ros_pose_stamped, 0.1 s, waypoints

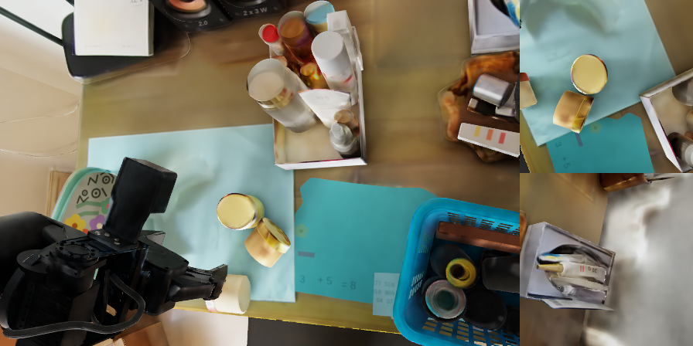R 468 -331 163, 80 23 -56, 28 -96 0, 107. L 234 96 174, 11 -5 -99, -36 -93 1, 93. Camera 290 -186 691, 10 35 -93, 4 -94 -35
right_pose: {position: {x: 0.4683, y: -0.3313, z: 0.1629}, orientation: {x: -0.875, y: -0.124, z: -0.464, w: 0.064}}
right_gripper: {position: 0.1066}
left_pose: {position: {x: 0.2343, y: 0.0962, z: 0.1738}, orientation: {x: 0.981, y: -0.182, z: 0.060, w: 0.015}}
left_gripper: {position: 0.0926}

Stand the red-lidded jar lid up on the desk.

left_pose: {position: {x: 0.2284, y: 0.1038, z: 0.1662}, orientation: {x: 0.970, y: -0.228, z: 0.082, w: 0.018}}
left_gripper: {position: 0.0919}
